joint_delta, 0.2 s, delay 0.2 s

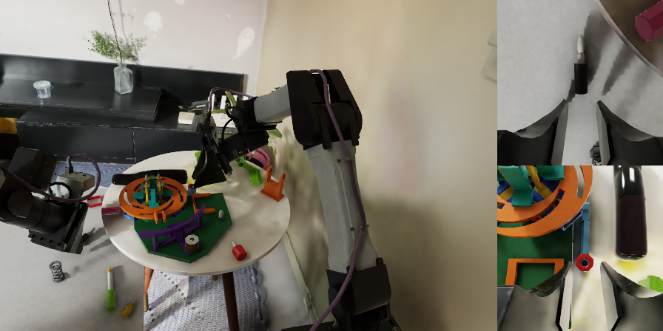R joints 10 132 97 -42 -62 -76, 433 -98 48, -5 89 -45, 100 5 0, 30. L joints -20 100 35 12 9 7, 313 175 -28, 50 -34 -79, -51 -86 5, 31. Camera -269 -20 560, 80 -24 -55, -21 -97 11

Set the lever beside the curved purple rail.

R512507470566518539499 L492532513546488489501
